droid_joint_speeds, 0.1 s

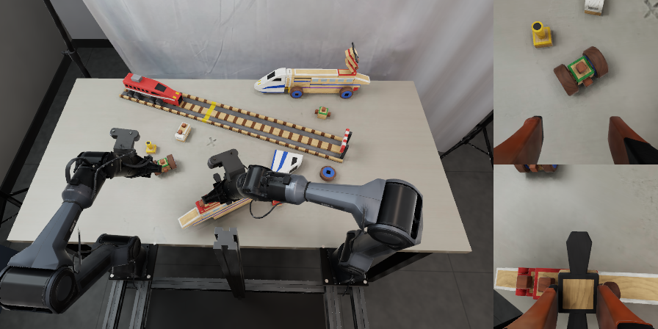R joints 62 86 -57 -12 36 49, 159 36 163, 33 41 -85, 52 -83 -20, 30. L joints -5 56 -36 -3 45 5, 230 277 163, 50 -5 -87, -11 -99 0, 50. Camera -192 -49 903, 50 3 -86, 3 -100 -2

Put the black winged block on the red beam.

[-0.01, 0.00, 0.00, 0.01, 0.00, -0.01, 0.82, 0.00, 0.00, 0.00, 0.00, 0.00, 0.00, 0.48]
